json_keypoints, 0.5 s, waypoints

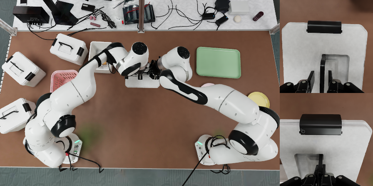R 480 -61 287, -1 41 -91, -100 -2 0, 8. L 478 -3 287, 0 0 -100, 100 2 0, 29. Camera 142 -3 1302, 19 0 -98, 1 -100 0
{"right": {"points": [481.6, -109.5, 396.5, 494.2, -60.5, 286.8, 466.4, -61.0, 286.9]}, "left": {"points": [478.9, -3.7, 407.0, 502.8, -2.9, 286.9, 454.0, -4.0, 287.1]}}

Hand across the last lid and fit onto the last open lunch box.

{"right": {"points": [480.3, -109.4, 396.6, 488.6, -60.3, 286.9, 468.5, -60.8, 287.0]}, "left": {"points": [479.1, -2.9, 407.5, 488.7, -2.8, 287.5, 468.7, -3.1, 287.5]}}
